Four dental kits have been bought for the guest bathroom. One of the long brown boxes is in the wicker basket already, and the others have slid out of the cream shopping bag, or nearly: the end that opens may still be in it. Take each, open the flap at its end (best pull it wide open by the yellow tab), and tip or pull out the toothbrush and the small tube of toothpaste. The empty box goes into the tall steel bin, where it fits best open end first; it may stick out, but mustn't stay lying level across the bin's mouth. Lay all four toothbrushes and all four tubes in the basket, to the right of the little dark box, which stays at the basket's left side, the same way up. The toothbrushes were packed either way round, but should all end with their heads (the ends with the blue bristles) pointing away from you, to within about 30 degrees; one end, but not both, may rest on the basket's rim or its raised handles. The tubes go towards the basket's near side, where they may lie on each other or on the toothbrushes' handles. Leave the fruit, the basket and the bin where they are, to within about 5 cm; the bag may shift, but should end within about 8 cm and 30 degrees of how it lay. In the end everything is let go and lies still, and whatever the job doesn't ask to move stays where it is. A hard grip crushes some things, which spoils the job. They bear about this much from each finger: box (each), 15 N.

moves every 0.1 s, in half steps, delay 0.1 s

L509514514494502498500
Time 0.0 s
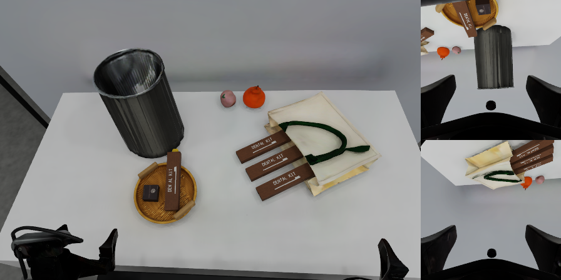C557 R582633276506544590401494510100 L430639286504555583400495508100

L515530527490506494500
L531562555477512489491
L544586574469514483491
L556600583467514478488
L560604585469514476492
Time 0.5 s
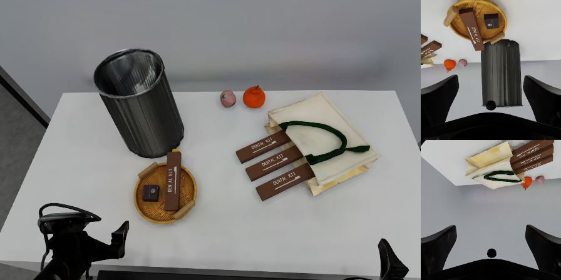C557 R582633276506544590401494510100 L434651295511567574401501514089

L564606585473508477488
L562608583477502481491
L560610579483492489488
L556612577486482497492
L550610572491474510490
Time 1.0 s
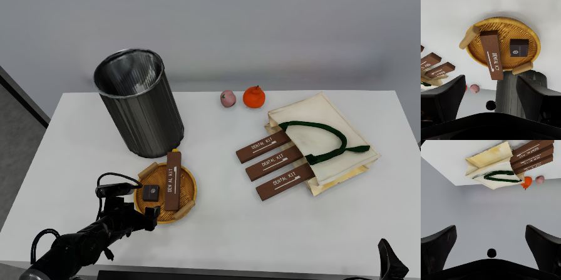C557 R582633276506544590401494510100 L448675311524579556403517518070

L539610564493468520493
L525582553497472522495
L518558539501476518500
L511530523502486510500
L505514512502492504500
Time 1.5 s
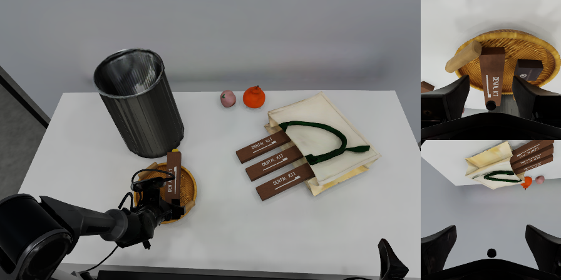C557 R582633276506544590401494510100 L456695320506585552400506502060

L500504508
L502500506
L502500506
L502498506
L502498504
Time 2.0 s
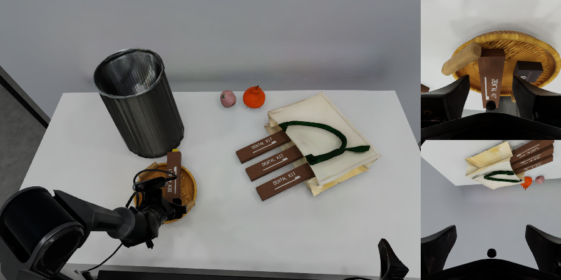C557 R582633276506544590401494510100 L456696320504585553400505500060

hold
hold
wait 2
L500508506
L501514512
L501526522
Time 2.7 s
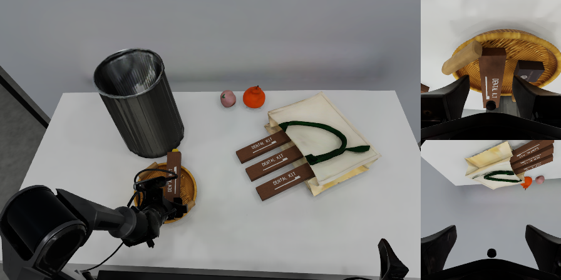C557 R582633276506544590401494510100 L456697321504585553400505500060

L499536530
L500542534
L500544534
L499534528
L499526522
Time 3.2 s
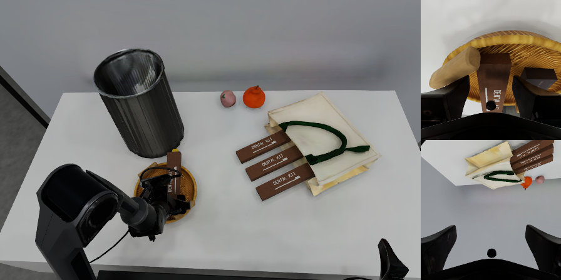C557 R582633276506544590401494510100 L457705327504585553400504500060

L499514512
L498508504
L496504498
L496504496
L496504496
